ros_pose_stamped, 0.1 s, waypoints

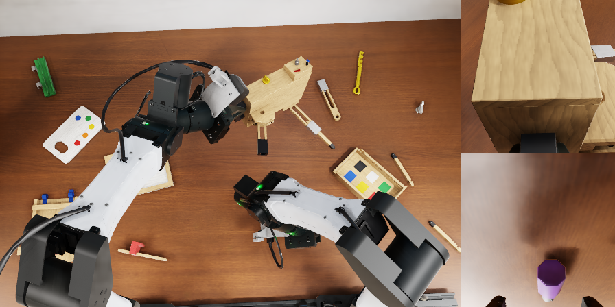R 177 -162 34, -2 -55 -84, 100 -2 -1, 35. L 403 -2 194, 40 -75 -52, -88 -48 1, 14. Camera 27 32 896, 37 -2 -93, -5 -100 0
right_pose: {position: {x: 0.1775, y: -0.1624, z: 0.0343}, orientation: {x: 0.684, y: 0.671, z: -0.206, w: 0.197}}
right_gripper: {position: 0.0351}
left_pose: {position: {x: 0.4026, y: -0.0016, z: 0.1944}, orientation: {x: 0.751, y: -0.445, z: 0.418, w: 0.253}}
left_gripper: {position: 0.0143}

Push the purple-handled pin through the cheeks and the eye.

right_pose: {position: {x: 0.1803, y: -0.1714, z: 0.0248}, orientation: {x: 0.674, y: 0.677, z: -0.208, w: 0.210}}
right_gripper: {position: 0.0337}
left_pose: {position: {x: 0.4025, y: -0.0018, z: 0.1943}, orientation: {x: 0.751, y: -0.443, z: 0.419, w: 0.251}}
left_gripper: {position: 0.0000}
